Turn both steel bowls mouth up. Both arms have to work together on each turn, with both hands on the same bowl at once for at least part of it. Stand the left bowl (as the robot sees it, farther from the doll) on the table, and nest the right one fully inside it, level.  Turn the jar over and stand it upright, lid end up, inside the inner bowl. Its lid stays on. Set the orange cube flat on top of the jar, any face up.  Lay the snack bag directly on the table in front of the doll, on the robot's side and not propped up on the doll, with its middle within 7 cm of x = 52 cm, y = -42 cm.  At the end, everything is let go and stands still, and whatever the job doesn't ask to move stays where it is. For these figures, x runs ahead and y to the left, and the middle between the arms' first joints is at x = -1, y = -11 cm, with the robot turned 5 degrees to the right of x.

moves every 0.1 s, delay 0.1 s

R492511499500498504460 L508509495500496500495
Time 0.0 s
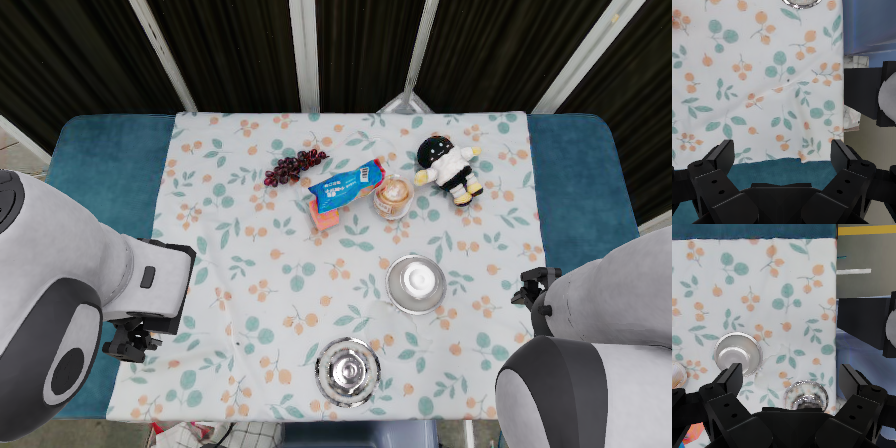C569 R566643263502600497494497400085e558556147 L442642272499600497490497401085e433556156

R484522497500497507460 L516518490500493500495
R475534495500495511460 L524527485500489500500
R470543494499494513460 L530534481500487500500
R469546493499494514470 L532536479501486500500
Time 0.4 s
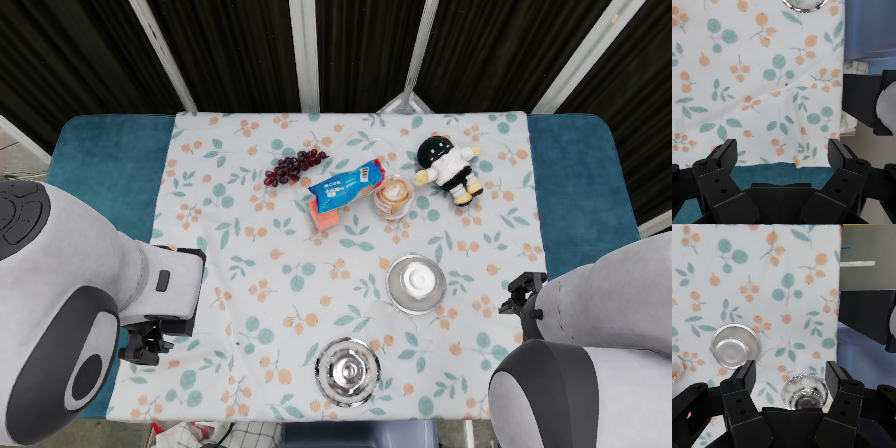C569 R563646263498600498496498400062e559556147 L444645270499600497495497400080e433556156

R469547493499494515480 L532536479501486500500
R469547494499493515489 L532536478502486500500
R469546494499493515500 L532536478502485500500
R477535495499495511500 L523527483502489500500
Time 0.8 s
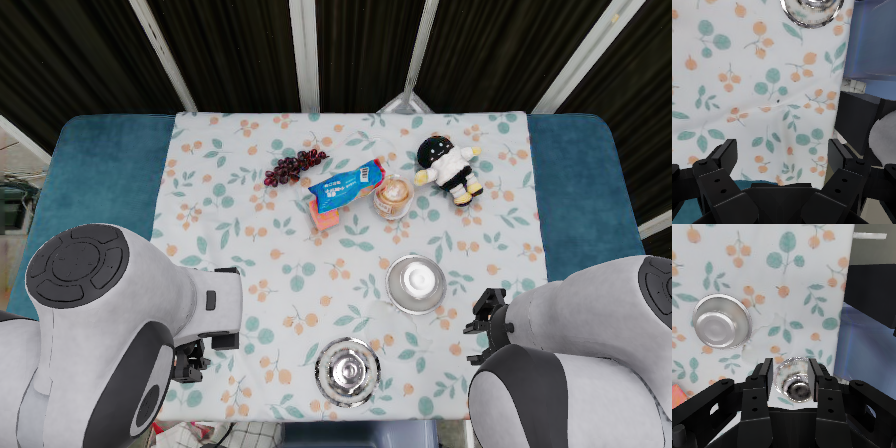C569 R553660261483599497503497400032e563554152 L454656264498600496510496401080e434556154

R477535495498495511500 L523527484501489499500
R476536495499495512500 L524528484501488499500
R472541495499494513500 L528533482501486499500
R479534495499496510500 L523527485501490500500
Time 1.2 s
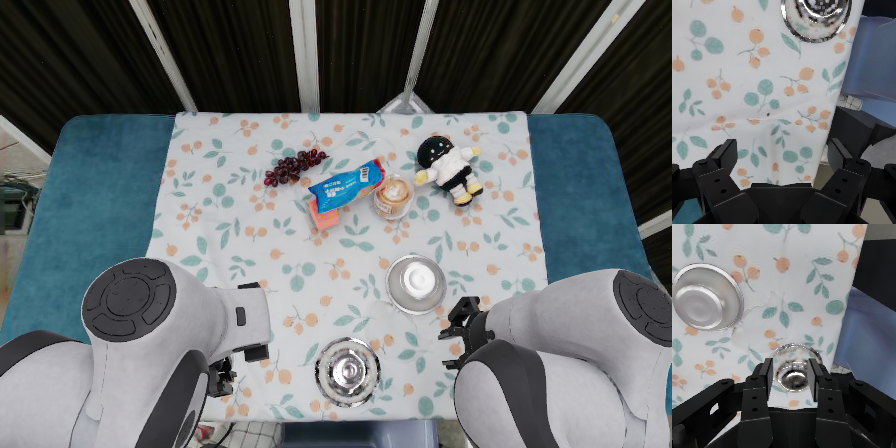C569 R545669260473596495508497400032e566552158 L461663260498600496521497402080e435557154

R479536495498495510500 L524529484501489500500
R477538495499495511500 L526531484500488500500
R473542495499494512500 L529536482500486500500
R481536495499496509500 L523530485499490500500
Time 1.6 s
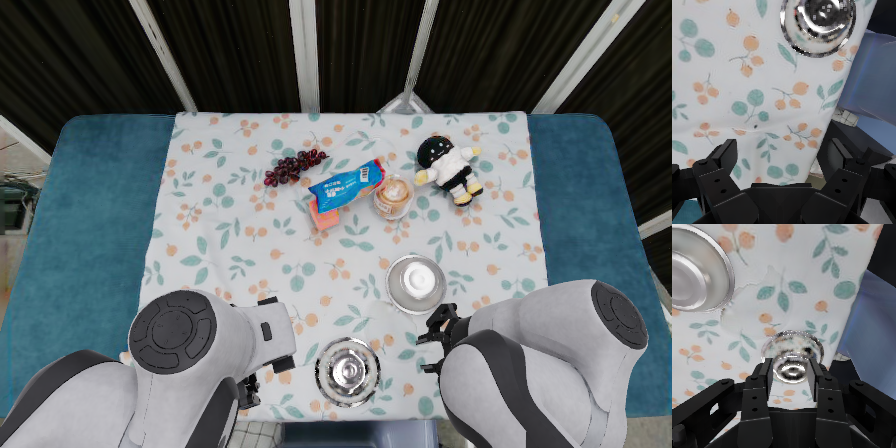C569 R539677259464593493512498401032e568550166 L467669256498600498530498405080e435557154

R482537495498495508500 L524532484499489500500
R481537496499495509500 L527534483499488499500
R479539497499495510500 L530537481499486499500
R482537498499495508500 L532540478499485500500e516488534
